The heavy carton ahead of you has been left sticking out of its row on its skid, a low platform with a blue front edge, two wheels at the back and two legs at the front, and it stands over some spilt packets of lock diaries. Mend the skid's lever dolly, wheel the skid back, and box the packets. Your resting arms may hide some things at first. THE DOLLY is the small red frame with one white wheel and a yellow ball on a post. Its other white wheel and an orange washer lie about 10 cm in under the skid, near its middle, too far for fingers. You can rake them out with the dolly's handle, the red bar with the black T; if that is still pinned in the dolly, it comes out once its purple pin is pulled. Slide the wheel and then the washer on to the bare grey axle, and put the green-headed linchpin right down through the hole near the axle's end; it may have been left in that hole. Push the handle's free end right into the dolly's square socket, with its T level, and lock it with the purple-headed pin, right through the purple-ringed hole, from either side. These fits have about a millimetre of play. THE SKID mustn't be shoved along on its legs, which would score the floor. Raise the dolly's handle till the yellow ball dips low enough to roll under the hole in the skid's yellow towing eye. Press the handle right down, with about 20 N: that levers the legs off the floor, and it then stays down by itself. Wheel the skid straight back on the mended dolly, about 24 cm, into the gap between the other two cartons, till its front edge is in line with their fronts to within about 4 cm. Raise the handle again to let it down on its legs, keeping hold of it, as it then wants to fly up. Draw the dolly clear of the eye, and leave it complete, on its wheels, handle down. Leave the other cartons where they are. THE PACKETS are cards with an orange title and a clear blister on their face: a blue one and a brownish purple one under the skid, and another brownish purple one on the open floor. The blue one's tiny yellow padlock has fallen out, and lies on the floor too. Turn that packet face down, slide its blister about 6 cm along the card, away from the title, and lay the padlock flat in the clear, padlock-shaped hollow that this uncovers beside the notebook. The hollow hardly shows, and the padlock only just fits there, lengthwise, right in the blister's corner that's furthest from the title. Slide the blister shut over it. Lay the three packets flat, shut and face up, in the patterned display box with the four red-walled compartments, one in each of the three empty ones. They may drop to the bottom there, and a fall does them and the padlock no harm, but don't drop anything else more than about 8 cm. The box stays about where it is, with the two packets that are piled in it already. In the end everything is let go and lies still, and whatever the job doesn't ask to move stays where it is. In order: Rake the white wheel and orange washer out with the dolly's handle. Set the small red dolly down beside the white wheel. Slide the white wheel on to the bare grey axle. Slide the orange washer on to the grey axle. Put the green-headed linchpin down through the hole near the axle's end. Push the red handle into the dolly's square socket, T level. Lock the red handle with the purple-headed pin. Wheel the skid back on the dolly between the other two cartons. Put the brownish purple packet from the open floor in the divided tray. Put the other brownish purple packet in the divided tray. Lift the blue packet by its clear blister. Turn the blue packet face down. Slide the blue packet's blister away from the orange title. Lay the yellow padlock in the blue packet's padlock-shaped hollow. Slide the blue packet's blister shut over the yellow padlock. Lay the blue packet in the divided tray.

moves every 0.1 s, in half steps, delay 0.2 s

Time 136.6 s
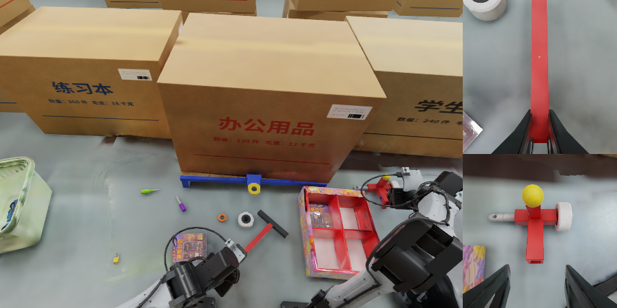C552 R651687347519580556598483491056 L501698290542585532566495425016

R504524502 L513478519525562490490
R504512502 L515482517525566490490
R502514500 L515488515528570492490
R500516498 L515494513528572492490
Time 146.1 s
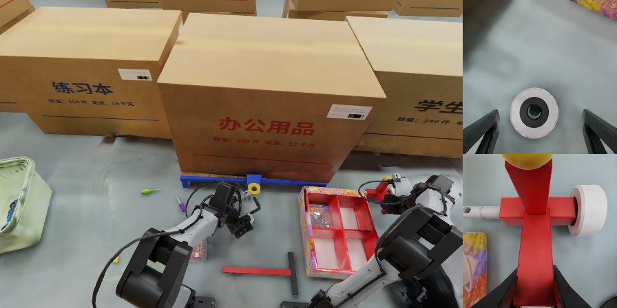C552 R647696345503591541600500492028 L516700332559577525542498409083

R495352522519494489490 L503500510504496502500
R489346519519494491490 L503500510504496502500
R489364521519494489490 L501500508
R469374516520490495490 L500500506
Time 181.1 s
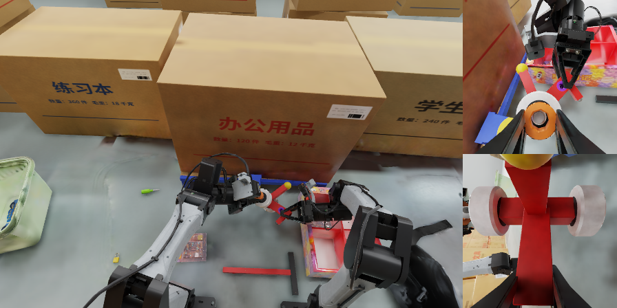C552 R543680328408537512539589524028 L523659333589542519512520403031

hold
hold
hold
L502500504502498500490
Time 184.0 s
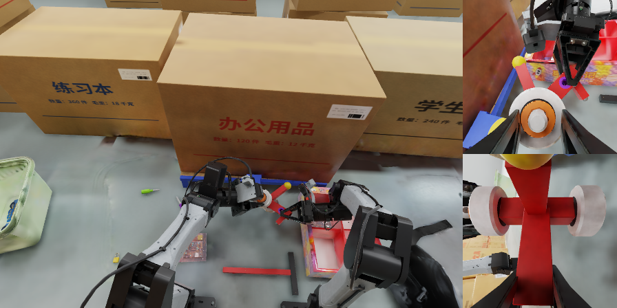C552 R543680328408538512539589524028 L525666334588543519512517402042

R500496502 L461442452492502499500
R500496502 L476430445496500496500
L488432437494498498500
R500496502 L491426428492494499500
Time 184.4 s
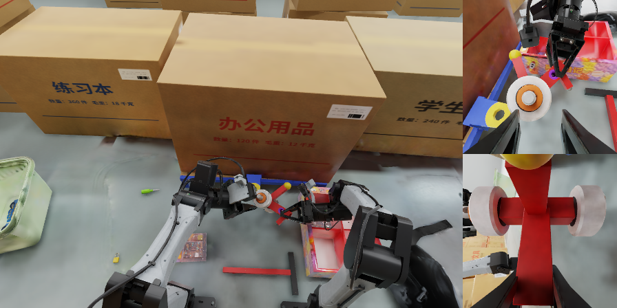C552 R543681328408538512540589524028 L518660328587547517513511401042

R506496504507494492490 L481416449486482497500
R510496505515490481490 L472420468478472497500
R517486515526484470490 L464444500472464500500
R519478523536480462490 L461468523468462500500
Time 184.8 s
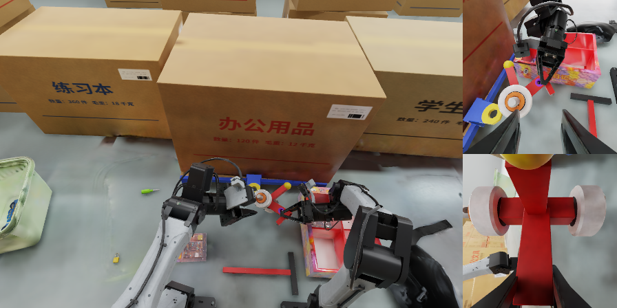C552 R543680328408538512540588525028 L517650321587546519517507402042

R520470529539480459490 L456492539464458502500
R520470529540480461490 L457504549462458502500
R513480521526488472490 L457510551462458502500
R509490513515494483490 L455508551464458500500
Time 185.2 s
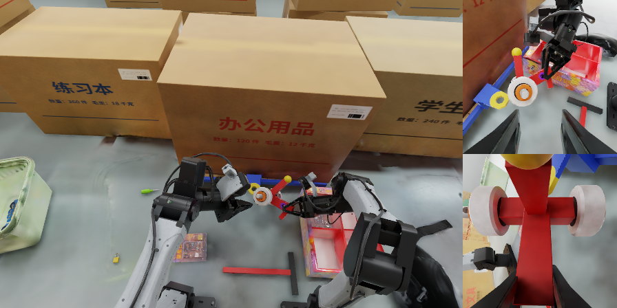C552 R545675332414550513550574545028 L511645325582550527537490408042

R506500508505498490490 L453506547464458500500
R506504508503498490490 L453506547466458500500
R506504508503498490490 L451506545466458500500
R506504508503498490490 L451508543466458500500
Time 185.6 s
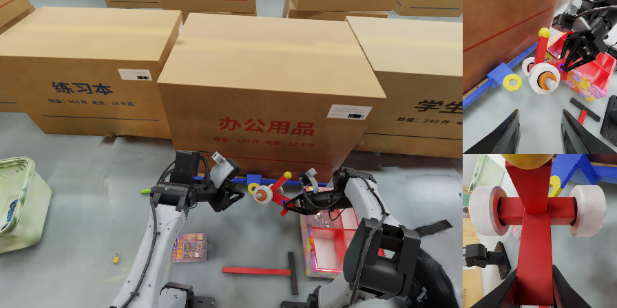C552 R545673333416552514551571549028 L506647332576556532553475419042

R506502508503498490490 L447510542466458498500
R507502510503498492490 L446510540466458498500
R507500510504500494490 L444512538466456498500
R505500508 L444512536466456498500
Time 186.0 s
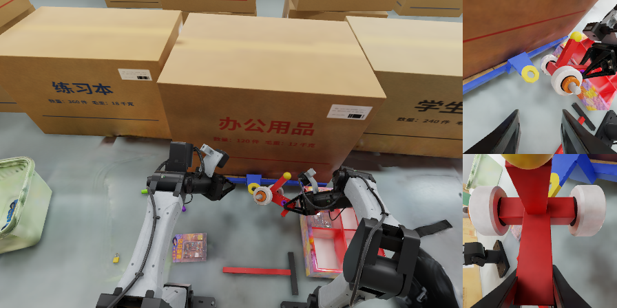C552 R546674333417554513553569549028 L498650341569563537569459441042

R502502504 L442512534466456498500
R502500504 L438514534466456498500
L438514530468456498500
L438516528468456498500
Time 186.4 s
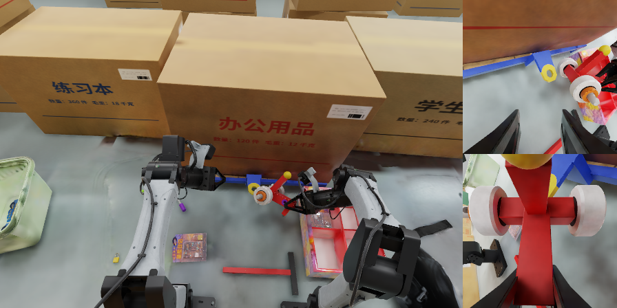C552 R546674333418556513554568550028 L490653347561569539579449465042

L437516524468456498500
L435516524468454498500
L433518520468454498500
L433518518468454498500
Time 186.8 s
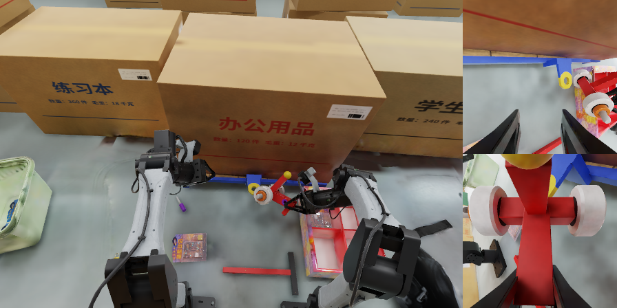C552 R546674334418556513554568550028 L482656351555574539582444489042

L431518516468454498500
L431520514468454498500
L431522510468454498500
L430522506468452496500
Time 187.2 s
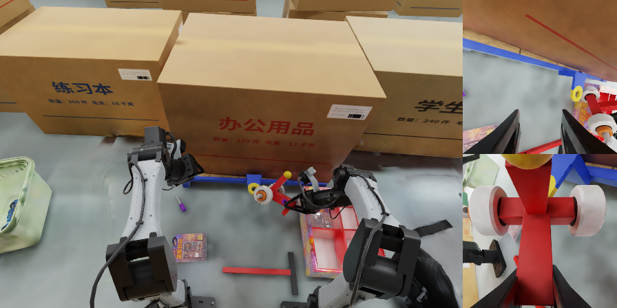C552 R546674334418556513554568550028 L471660356547580538580443520042

L430522504468452496500
L426524507468452498500
L428526503468452498500
L430526498468452498500
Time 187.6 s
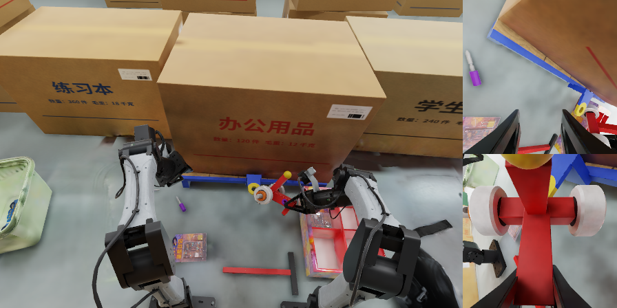C552 R546674334418556513554568550028 L461664358541584535570446547042

L429524492468452498500
L427524491468452498500
L427526487468452498500
L429526485466452496500
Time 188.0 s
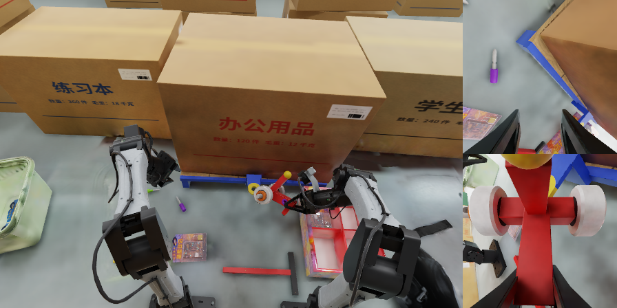C552 R546674334418556513554568550028 L450668359535588532556454569042

L429528481466452496500
L430528478466450496500
L432528472466450498500
L432528470466450498500
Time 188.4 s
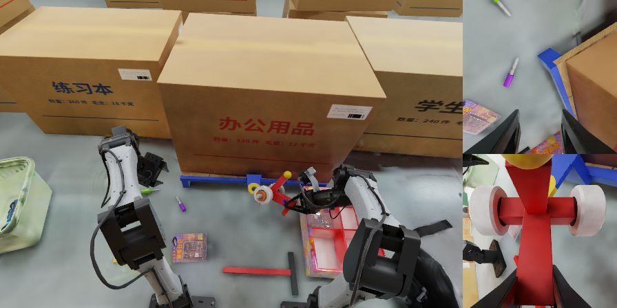C552 R546674334418556513554568550028 L439672359530592527536463586042

L432526468466452498500
L432528466466452496500
L434530464464450496500
L435532462464450496500
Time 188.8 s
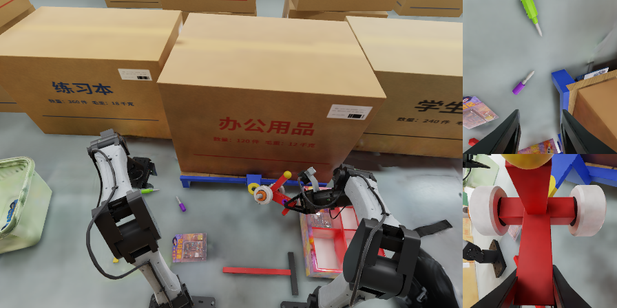C552 R546674334418556513554568550028 L428677357526594521513475596042

L436538470466452496500
L436544476468454496500
L450556499474464498500
L465566516478474497500
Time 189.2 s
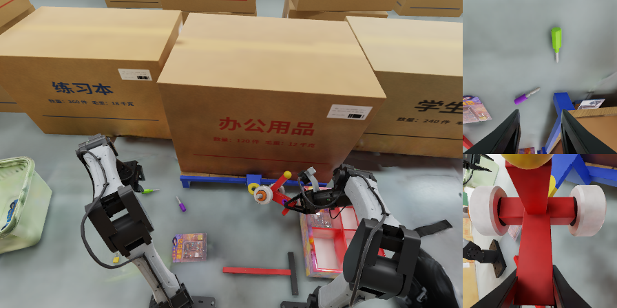C552 R546674334418556513554568550028 L418682356524596515489487599042

L478566527482482497500
L483546521488488501500
L493536520490494501500
L499528520492498503500
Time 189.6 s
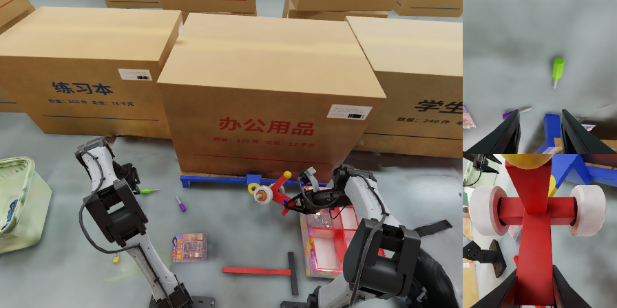C552 R546674334418556513554568550028 L413692359525596511478495597042

L501528522494500502500
L503532516492502501500
L503528510492502501500
L499522508494502500500
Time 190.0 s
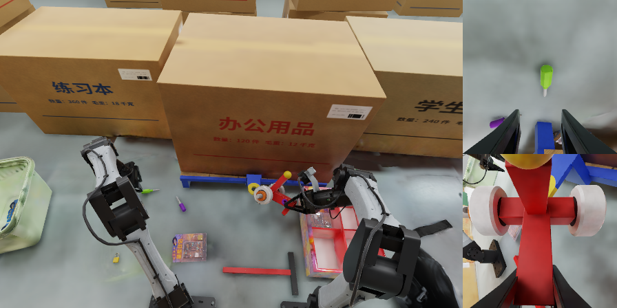C552 R546674334418556513554568550028 L413697364524596510477495597042

L500520504494500500500
L500518504494500500500
L502520504494502500500
L502520506494502500500
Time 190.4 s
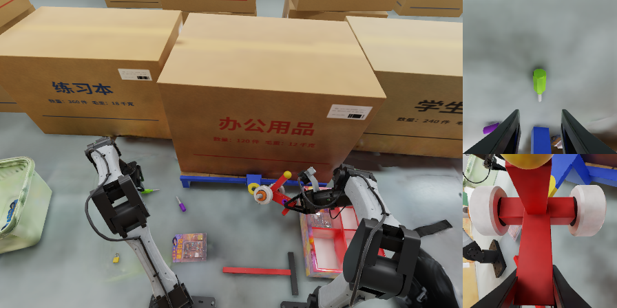C552 R546674334418556513554568550028 L412699367524596510477495597042

L502516502492502501500
L502510496492500501500
L501508492492500501500
L503506488492500499500
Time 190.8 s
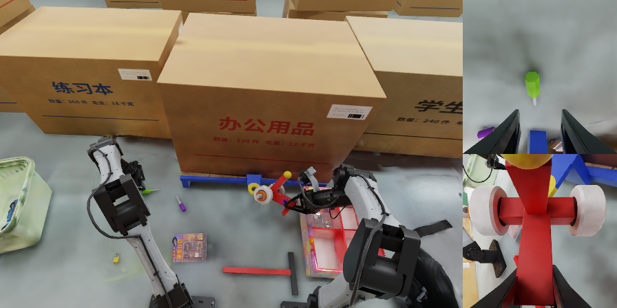C552 R546674334418556513554568550028 L412701369524596511478495597042

L503506488492500499500
L503506488492500501500
L503506488492500501500
L503506488494500498500
L503504490
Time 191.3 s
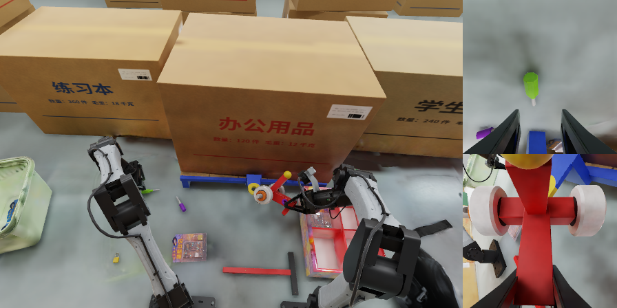C552 R546674334418556513554568550028 L412701369524597510478496597042

L502504494
L500502496
hold
hold
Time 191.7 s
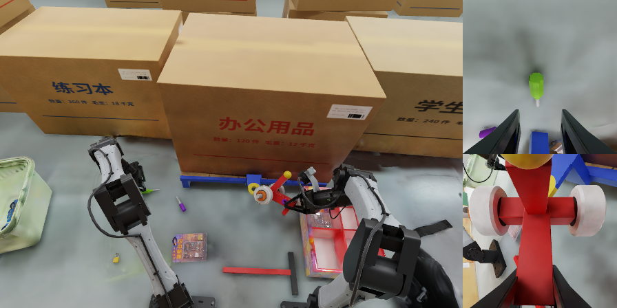C552 R546674334418556513554568550028 L413702368524597508478498597042

hold
L494510504504500504500
L491520509506500506500
L492532505504500506500
L494530502
L496526502504500504500
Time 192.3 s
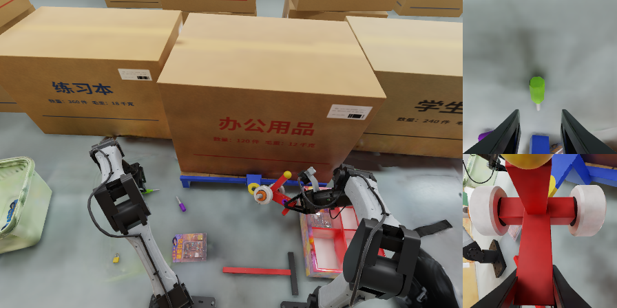C552 R546674334418556513554568550028 L413704367524597507478498597042

L496516504
L494510504
L496510502504500502500
L498512500
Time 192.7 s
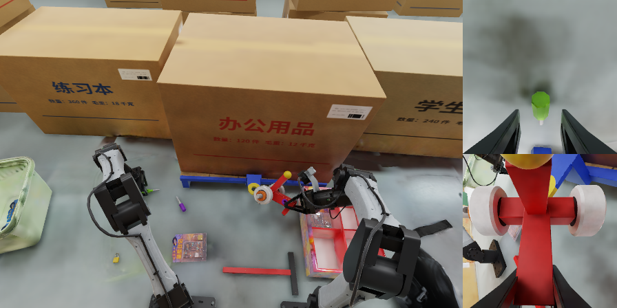C552 R546674334418556513554568550028 L413709367524597507478499597042

L500512500
L502516500502500500500
L500510500
L498504504
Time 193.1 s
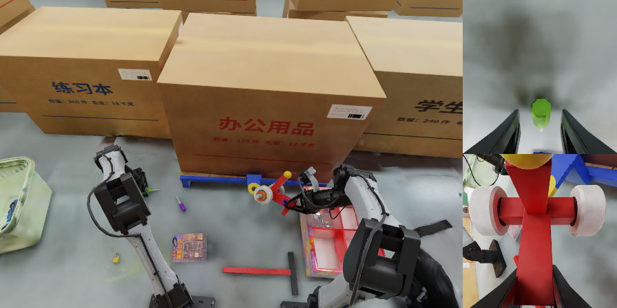C552 R546674334418556513554568550028 L413712366524597506478499597042

L498504502
hold
hold
hold
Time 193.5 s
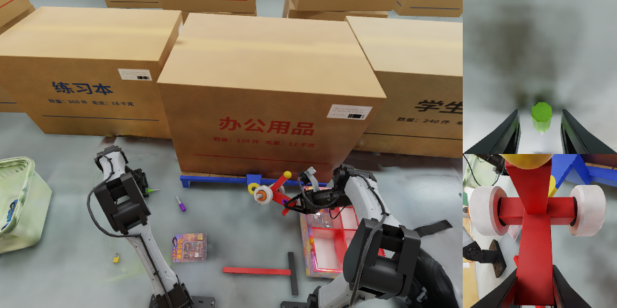C552 R546674334418556513554568550028 L413712366524597507478499597042

hold
hold
hold
hold
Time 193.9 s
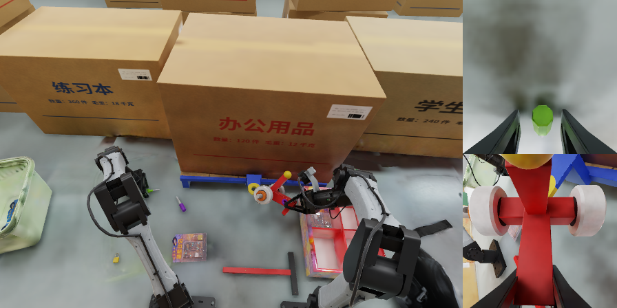C552 R546674334418556513554568550028 L413713366524597507478499597042

L500498502500500500460
L500498502500500500460
L500498502500500500481
L500498500500500500485
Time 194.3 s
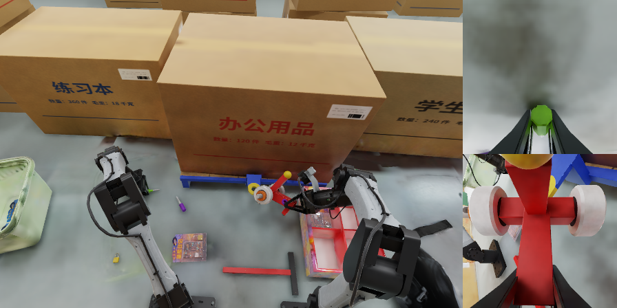C552 R546674334418556513554568550028 L413713366524597507478498597017

L500498498500500500485
L500498498500500500485
L505482492498506498490
L509466485496512498490
L515440483502526502490
L515414489512536507490
L519402487521546511490
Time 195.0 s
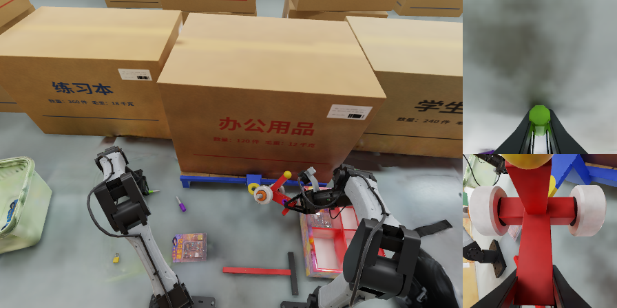C552 R546674334418556513554568550028 L414712365525597505480500598015

L527396484525550514490
L535404476521552513490
L536418472519552513490
L536428470519554511490
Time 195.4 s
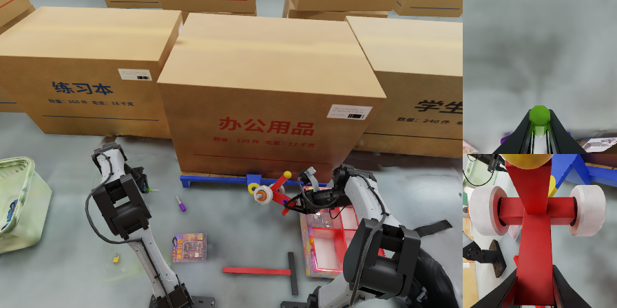C552 R546674334418556513554568550028 L418700362523597508503491600015

L536430468519556511490
L536426470521556513490
L536424472521558513490
L538424470521558513490
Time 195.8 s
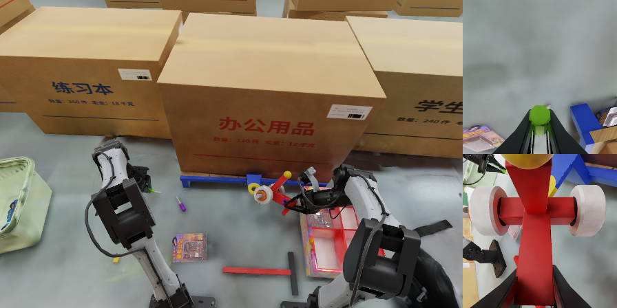C552 R546674334418556513554568550028 L424692357522597510528484595015

L536426470521558513490
L540430467519556511490
L542432467519556511490
L546434471519556511490
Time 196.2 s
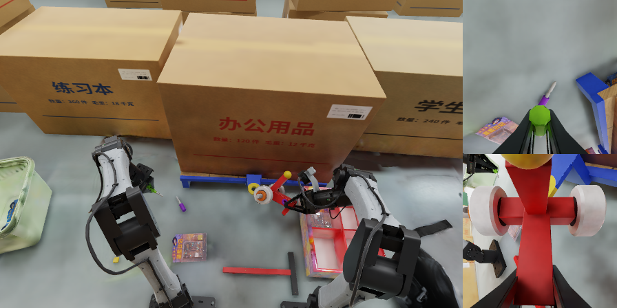C552 R546674334418556513554568550028 L429682353520597513552478582015

L550434471519556511490
L554436472521556511490
L558438472521556511490
L567442476521556511490
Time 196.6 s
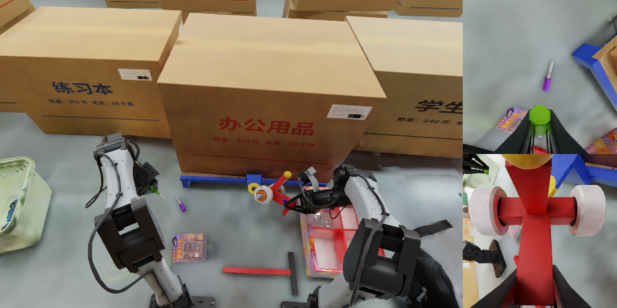C552 R546674334418556513554568550028 L435675349519597515571475566015

L571444479521554511490
L577448485523554511490
L579450487523554511490
L584456493523550511490
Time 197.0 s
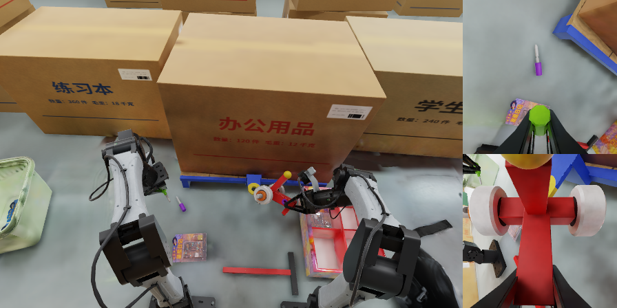C552 R546674334418556513554568550028 L448667345519596518588475540015

L588460496521544509490
L568470500518532507490
L566472502518530507490
L568472504519530509490
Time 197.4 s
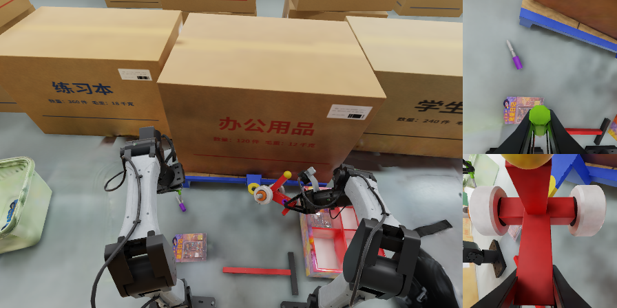C552 R546674334418556513554568550028 L461663343521596520595476517015

L569470506521528509490
L577468507522532507490
L575468507522532507490
L571468509522530507490
